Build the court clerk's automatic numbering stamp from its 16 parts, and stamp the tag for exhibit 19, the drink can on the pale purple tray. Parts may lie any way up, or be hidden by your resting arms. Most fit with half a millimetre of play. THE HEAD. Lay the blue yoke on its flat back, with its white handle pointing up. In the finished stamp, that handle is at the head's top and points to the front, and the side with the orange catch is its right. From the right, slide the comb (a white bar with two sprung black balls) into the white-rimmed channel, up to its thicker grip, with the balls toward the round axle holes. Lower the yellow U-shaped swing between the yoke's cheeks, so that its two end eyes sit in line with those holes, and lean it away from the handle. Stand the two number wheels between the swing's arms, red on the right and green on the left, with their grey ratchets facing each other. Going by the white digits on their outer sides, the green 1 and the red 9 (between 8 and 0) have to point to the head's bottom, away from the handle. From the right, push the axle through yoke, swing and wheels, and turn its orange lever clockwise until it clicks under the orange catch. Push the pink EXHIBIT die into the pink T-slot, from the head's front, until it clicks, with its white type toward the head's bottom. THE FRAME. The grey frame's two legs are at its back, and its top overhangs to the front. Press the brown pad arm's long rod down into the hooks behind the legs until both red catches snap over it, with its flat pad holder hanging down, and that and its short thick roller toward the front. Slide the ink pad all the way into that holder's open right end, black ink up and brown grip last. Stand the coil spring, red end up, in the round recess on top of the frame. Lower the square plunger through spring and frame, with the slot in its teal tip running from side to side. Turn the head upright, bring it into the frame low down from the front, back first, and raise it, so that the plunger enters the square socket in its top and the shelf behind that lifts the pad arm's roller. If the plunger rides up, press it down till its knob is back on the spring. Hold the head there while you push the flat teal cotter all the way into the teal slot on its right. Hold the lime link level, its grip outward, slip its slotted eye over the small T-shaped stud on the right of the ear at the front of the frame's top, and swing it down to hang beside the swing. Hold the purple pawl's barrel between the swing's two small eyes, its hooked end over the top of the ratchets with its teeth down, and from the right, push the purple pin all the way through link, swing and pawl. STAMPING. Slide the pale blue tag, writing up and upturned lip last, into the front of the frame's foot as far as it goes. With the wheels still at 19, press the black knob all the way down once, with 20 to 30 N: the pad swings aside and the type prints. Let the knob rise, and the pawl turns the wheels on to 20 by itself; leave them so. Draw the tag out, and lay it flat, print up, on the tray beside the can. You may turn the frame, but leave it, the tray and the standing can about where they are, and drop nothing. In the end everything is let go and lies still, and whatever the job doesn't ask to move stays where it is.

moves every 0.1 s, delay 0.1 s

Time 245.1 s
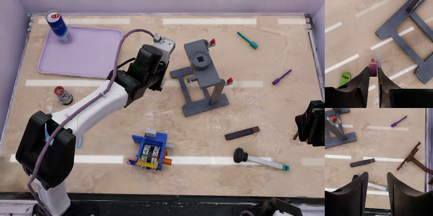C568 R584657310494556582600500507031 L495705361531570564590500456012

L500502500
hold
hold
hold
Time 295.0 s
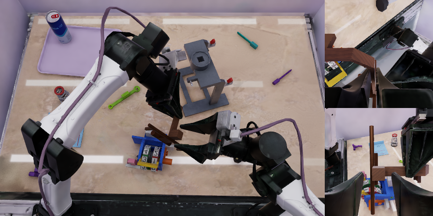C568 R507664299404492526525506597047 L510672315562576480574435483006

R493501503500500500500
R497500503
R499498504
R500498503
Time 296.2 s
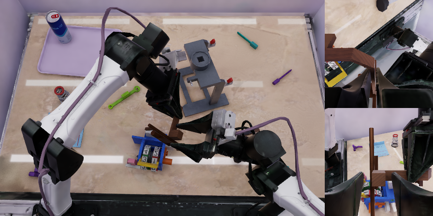C568 R505665300404492526525506597047 L510673315562576480574435484006

L501498499
hold
R500500500500500500460
R500500500500500500460
R500501500500500500466
R500501499500500500481
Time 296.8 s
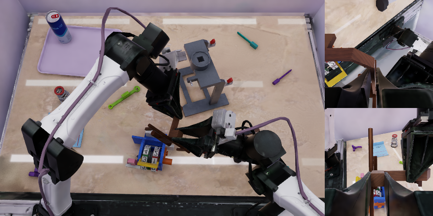C568 R505665300404492526526506596020 L510673315562576479574435484006

R500501499500499500481
R500501499500499500481
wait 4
L500500500
hold
L500500500500500500520
L500501499500500500520
L500501500500500500518
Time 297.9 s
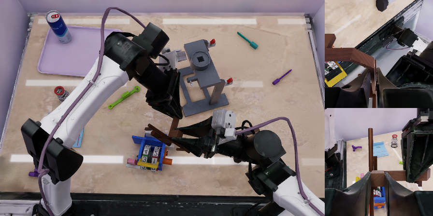C568 R505665300404492526525506597020 L510671314563575479573434483023

L499505502
R501498499 L500509503
L500509503
L500509503
L494505502497500503500
L489501501496500503500
L485496502496501502500
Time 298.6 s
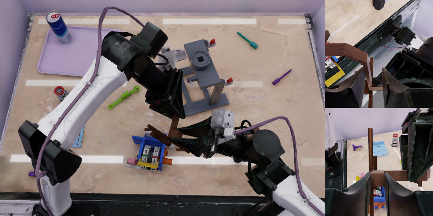C568 R505665300404492525525506597020 L510670314563574479573433484025

L484492503497501502500
L484488509499501501500
L484488511501500502500
L489495508
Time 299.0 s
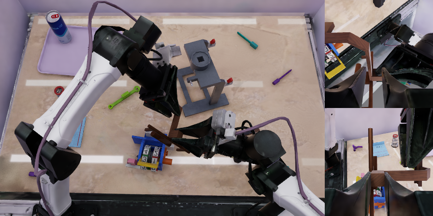C568 R505665300404492525525506597020 L506664316564574481573433483025

L491502504498501502500
L494508501497502503500
L496509502498502502500
L497509504498501502500
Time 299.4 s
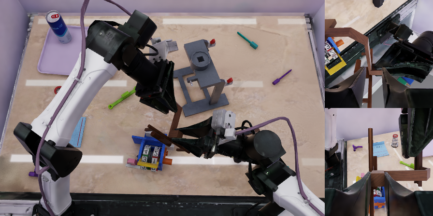C568 R505665300404492525525506597020 L505663316563575481573434484025

L497508504
L498507504
L498504503
hold
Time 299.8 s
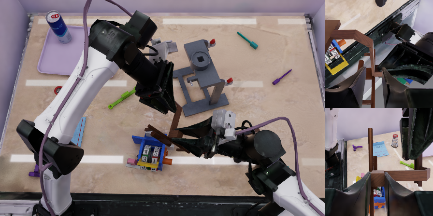C568 R505665300404492525525506597020 L504665317562576479574435484025

hold
L500498499
hold
hold
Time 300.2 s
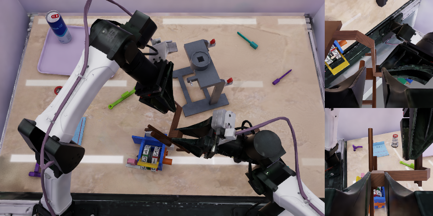C568 R505665300404492525525506597020 L504665317562576479574435484025

L490500501506498502500
L480500503511497504500
L470501504516495506500
L464497506521494507500
R497489511501504500490 L459495506523493507500
R494479521503507499490 L455495506524493508500
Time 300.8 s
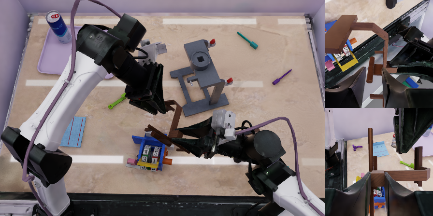C568 R505665300404492525525506597020 L495665316559580490578441480025

R491471527504509499490 L457498506521492509500
R490459533506510501490 L457500506520492510500
R490456532507510503490 L458501506520492510500
R490455531506509503490 L456502505519492510500
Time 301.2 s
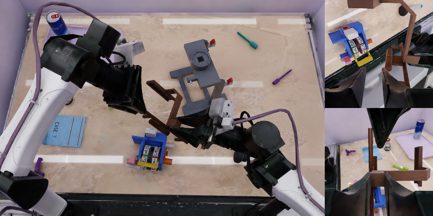C568 R503657307406491533533504594020 L482664315553584508583450477025

R492466522505507502490 L467502507516494508500
R497466524503507502490 L467500507516494508500
R502466527501508503490 L467501507516494509500
R505461534500509503490 L460503505517492510500
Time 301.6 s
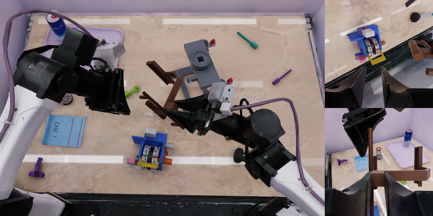C568 R502649314408489538538502592020 L473663315548585521587458475025

R506467529500508503490 L467501505514493508500
R516472529496508502490 L463498505516493508500
R523479527492507500490 L460499506518492509500
R526481527490505499490 L457503506517491510500
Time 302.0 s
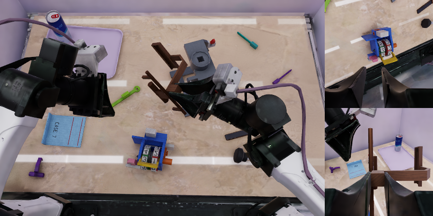C568 R506641322412488546546504589020 L462662314541584535591466476025

R530485526489505499490 L456500504518492510500
R531492522487504498490 L458496506519492510500
R534498521485504498490 L458498506518492510500
R523499514488502498490 L469500507514494508500
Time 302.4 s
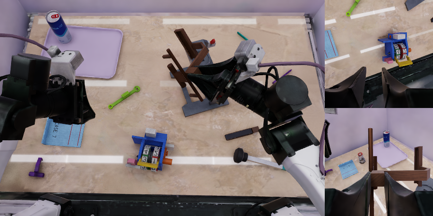C568 R518638331417494556555511583020 L450660313532580550595475479025

R523499514488502499490 L468500507514494509500
R525499514487502499490 L465500508515494509500
R532497518486503499490 L458501506516493510500
R526495515489503499490 L468499506514494508500
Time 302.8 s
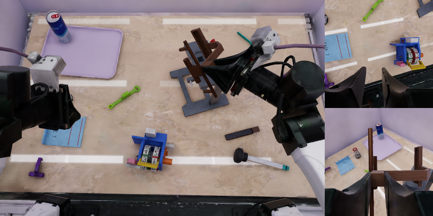C568 R528639337421502561560520577020 L440660312524576560597483482025

R524497513489502498490 L471496506514496508500
R524499513489501498490 L473496507514498507500
R532499517488502497490 L467497506515497507500
R527499515491502497490 L475497506513498505500
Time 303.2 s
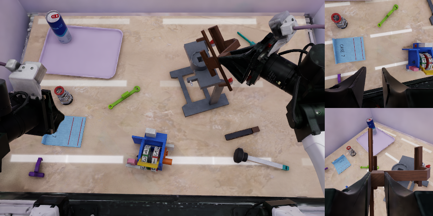C568 R538639343425510566565527571020 L430659311516570569599490487025

R526501514490502497490 L476496504513498506500
R525501513489501497490 L473497505513497506500
R531500517487503497490 L464499503513494507500
R528500514490503498490 L470499504511495506500
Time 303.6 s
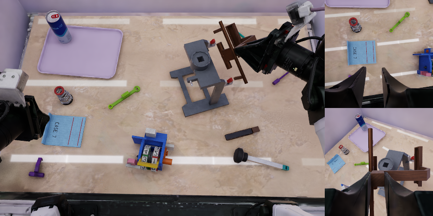C568 R548639350430519569571532563020 L421658309508563577600496493025

R522506511488503498490 L485498506508500505500
R517509509487502499490 L497499509505503503500
R519508513486504499490 L500501510503503502500
R524509517486506499490 L499502509503502501500
